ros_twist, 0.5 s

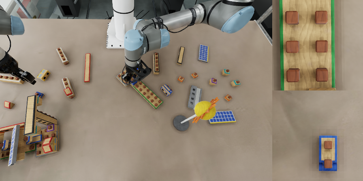R 455 -477 131, 0 0 -100, -41 -91 0, 53. L 412 38 43, 1 -1 -100, 63 -78 1, 43. Camera 800 5 697, -43 7 -90, 6 100 5

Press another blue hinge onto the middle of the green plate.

right_twist: {linear: {x: 0.000, y: 0.000, z: 0.000}, angular: {x: 0.00, y: 0.00, z: 0.00}}
right_gripper: {position: 0.052}
left_twist: {linear: {x: -0.001, y: 0.000, z: 0.069}, angular: {x: 0.00, y: 0.00, z: 0.00}}
left_gripper: {position: 0.042}
